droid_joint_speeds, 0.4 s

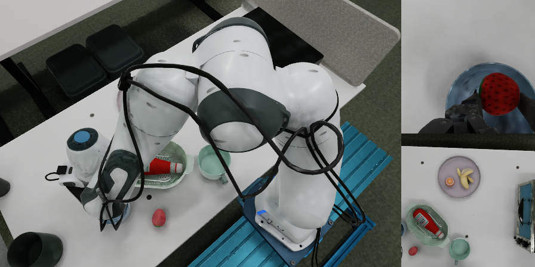R joints 28 24 19 -131 12 160 -65, 358 443 82, -5 25 -97, 98 17 0, 39. Camera 7 318 1008, 35 -29 -89, -64 -77 0

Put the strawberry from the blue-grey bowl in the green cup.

[0.00, 0.00, 0.00, 0.00, 0.00, 0.00, 0.00, 1.00]
